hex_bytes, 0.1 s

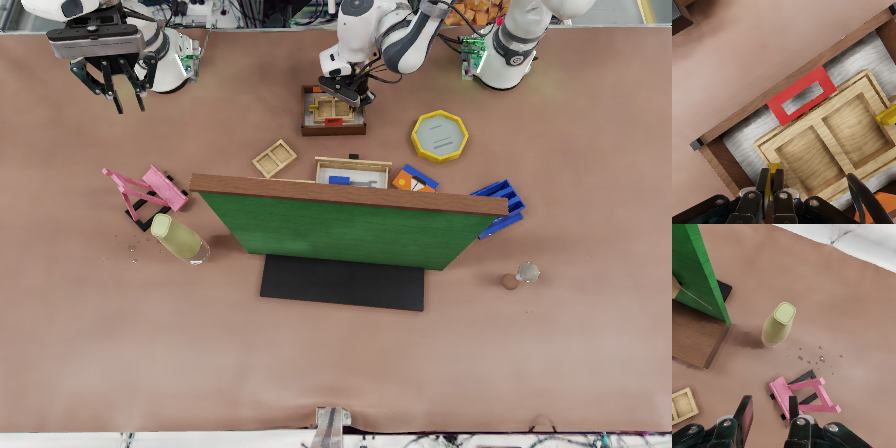R -390 612 455, -8 93 -37, -93 -20 -30, 31. L 36 989 722, 0 100 -1, -84 1 55, 5. Camera 1042, -1 94 34, 100 2 0

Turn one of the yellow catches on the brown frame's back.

800800800800800800A3A8027F88008017FF718FFF
